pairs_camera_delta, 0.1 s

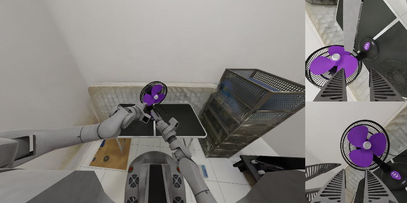R 16 91 696, -41 -56 71, 59 43 68, 54. L -67 55 698, 18 -3 98, -53 84 13, 67. Base. Camera 811, 0 -78 -62

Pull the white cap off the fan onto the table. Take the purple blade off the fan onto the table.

R: position x=+0 y=+0 z=+0 grip=+1 | L: position x=+7 y=-5 z=-4 rotation rx=+1.2 ry=+0.1 rz=+4.9 grip=-1
